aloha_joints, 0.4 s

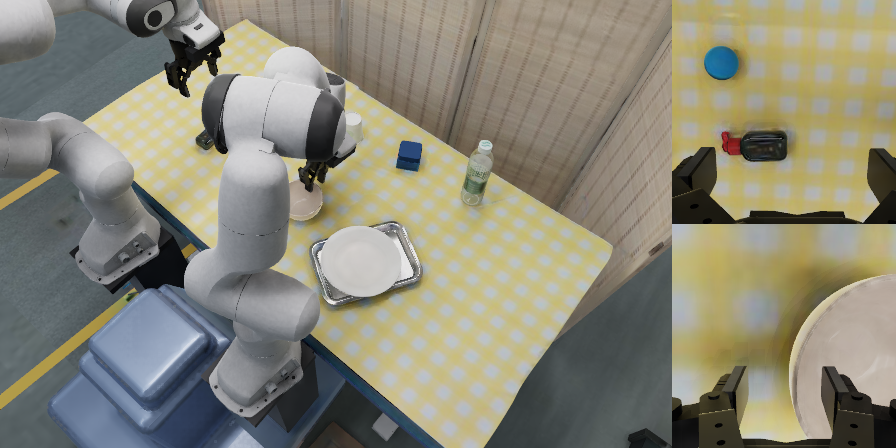R joints 16 19 10 -133 3 141 68, 417 -28 58, -21 0 -98, -98 -1 21, 43. L joints 1 -42 0 -154 -1 112 45, 325 251 312, 0 -2 -100, -100 -2 0, 85. Camera -200 -613 1207, 41 34 -85, 64 -77 0
[0.014, -0.725, -0.003, -2.686, -0.020, 1.959, 0.786, 1.00, 0.277, 0.323, 0.177, -2.325, 0.049, 2.453, 1.188, 0.50]

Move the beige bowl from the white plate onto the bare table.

[0.014, -0.725, -0.003, -2.686, -0.020, 1.959, 0.786, 1.00, 0.268, 0.169, 0.173, -2.268, 0.069, 2.228, 1.165, 1.00]
